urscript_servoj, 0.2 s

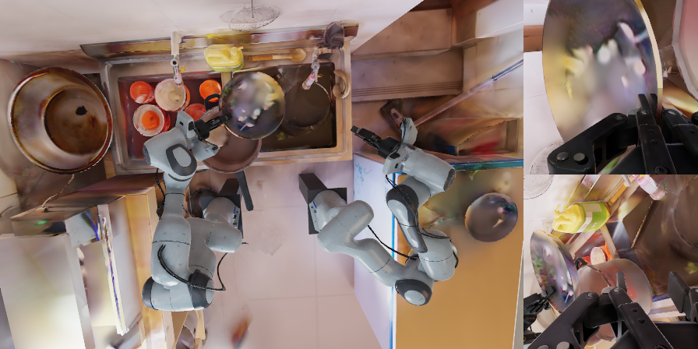R joints 40 -81 -56 -154 -24 122 -135, 379 -306 402, 44 61 -67, -39 -54 -75, 44. L joints -19 -25 23 -149 -56 130 16, 461 162 332, 30 -73 -61, -23 57 -79, 7. Camera 453 31 1525, -18 1 -98, -7 -100 0
servoj([0.7030, -1.4211, -0.9798, -2.6818, -0.4180, 2.1342, -2.3499]) # right
rq_move(127) # right
servoj([-0.3245, -0.4443, 0.4005, -2.5969, -0.9860, 2.2673, 0.2865]) # left
rq_move(236) # left

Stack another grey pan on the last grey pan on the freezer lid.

servoj([0.4723, -1.3774, -0.8462, -2.7306, -0.4373, 2.1049, -2.1048]) # right
rq_move(128) # right
servoj([-0.1520, -0.6089, 0.3738, -2.6901, -0.9183, 2.3843, 0.0761]) # left
rq_move(255) # left
